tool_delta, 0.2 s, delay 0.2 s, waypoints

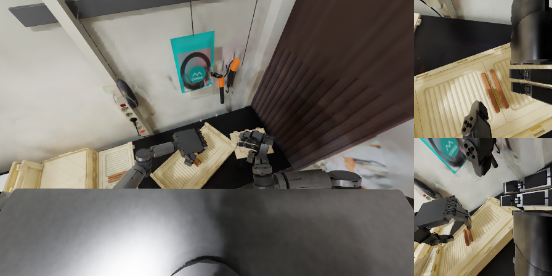R 180 650 343, -83 17 53, -10 -98 16, 50, tips -107 -44 148, -127 -97 150, -102 -113 151, -52 -80 38, -35 -101 38. L -99 760 297, -37 92 -9, 30 21 93, 76, tips -108 43 150, -140 123 147, -117 142 149, -47 84 40, -28 104 41. Base. Camera 906, 0 88 48, 100 1 0

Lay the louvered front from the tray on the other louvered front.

R500500500500499500498t500500500i499500499m501501500r500500500l500500499 L483512529501499500498t500500500i502498498m501498499r500500499l500500499 B500500500
